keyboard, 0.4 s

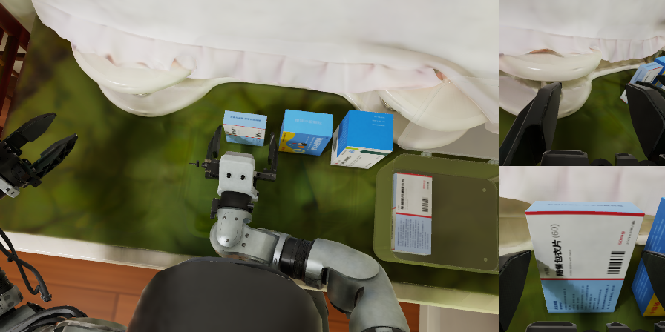R -6 627 201, 14 12 98, 99 1 -14, 81. L -270 535 181, 70 10 71, 71 -22 -67, 50. Camera 702, 0 97 23, 100 0 0

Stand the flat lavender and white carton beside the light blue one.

R> d5 r27 s24 i8 q13 l12
